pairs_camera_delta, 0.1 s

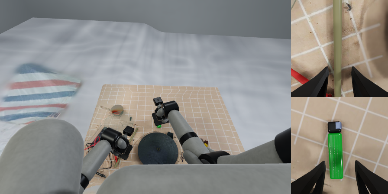R 80 134 835, -12 34 93, 95 -22 20, 43. L -111 282 733, 7 54 84, 91 31 -28, 33. Base. Camera 738, 0 -69 -73

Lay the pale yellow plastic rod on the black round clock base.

R: position x=+3 y=-9 z=-5 rotation rx=+0.7 ry=+0.3 rz=-0.3 grip=+1 | L: grip=+1
